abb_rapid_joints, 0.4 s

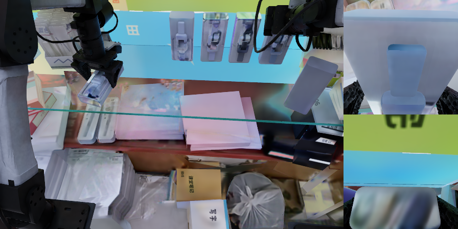R joints 12 108 75 -9 8 8, 514 -226 127, 75 1 -66, 1 -100 -1, 82. L joints -6 128 100 -72 -1 7, 381 279 20, -18 5 -98, -23 -97 0, 83. Camera -81 -4 539, 56 10 -82, 10 -99 -5
T_ROB_R: MoveAbsJ [12.0,108.0,75.5,-9.2,8.0,7.5], vmax, fine, tool0;
T_ROB_R: g_MoveTo 82.0;
T_ROB_L: MoveAbsJ [-5.6,128.2,99.7,-71.7,-1.4,7.0], vmax, fine, tool0;
T_ROB_L: g_MoveTo 82.6;

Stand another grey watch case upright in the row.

T_ROB_R: MoveAbsJ [12.4,104.5,72.6,-10.6,8.3,7.7], vmax, fine, tool0;
T_ROB_R: g_MoveTo 83.0;
T_ROB_L: MoveAbsJ [-5.7,127.3,100.7,-74.8,-1.2,7.3], vmax, fine, tool0;
T_ROB_L: g_MoveTo 49.9;
